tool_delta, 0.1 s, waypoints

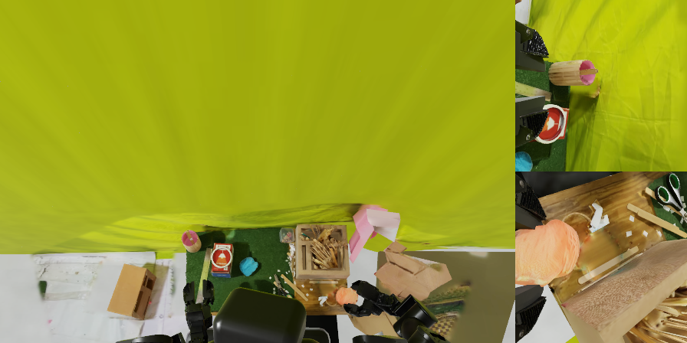R 379 1588 182, -49 84 24, 44 0 90, 59. L -192 1408 202, -13 47 87, 99 0 15, 30. Camera 1600, 1 91 41, 100 -1 0

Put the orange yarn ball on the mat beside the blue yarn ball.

R508493490502501497471 L500500501500500500501
